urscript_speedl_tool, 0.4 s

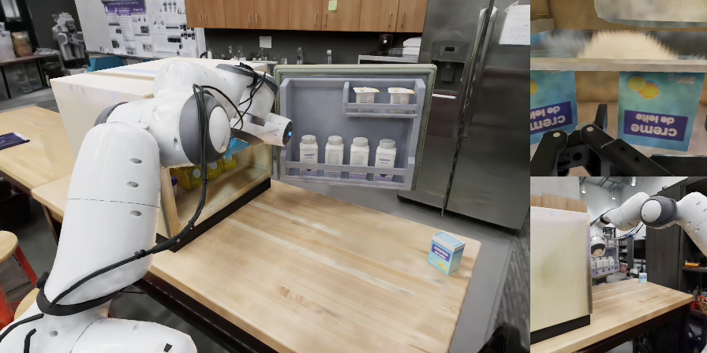R -224 294 1096, -81 -6 58, -59 0 -81, 87. Camera 622, -2 44 90, 100 4 0

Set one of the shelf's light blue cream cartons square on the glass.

speedl(in_tool([-0.001, 0.000, 0.001, 0.00, 0.00, 0.00]), a=5)
rq_move(2)
